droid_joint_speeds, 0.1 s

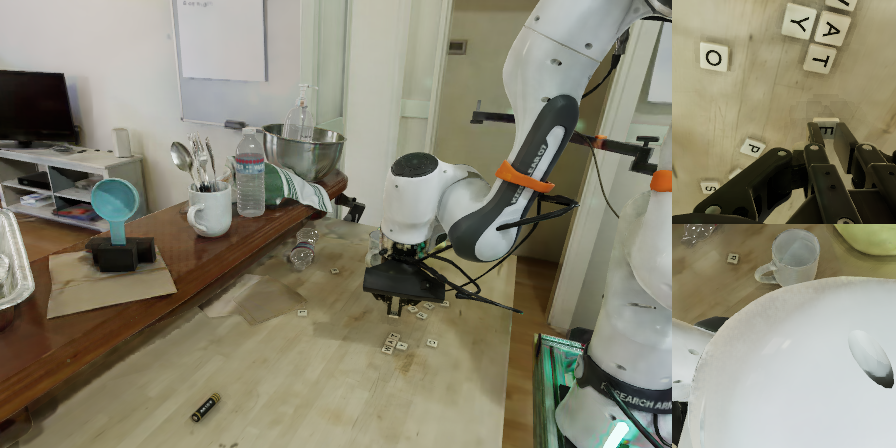R joints -2 -4 -10 -160 -49 158 111, 377 -89 38, 7 -29 -95, 98 20 1, 17. Camera 223 634 518, 35 -86 -38, -92 -39 5

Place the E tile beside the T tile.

[0.06, 0.06, 0.08, 0.04, 0.14, -0.10, 0.32, 1.00]
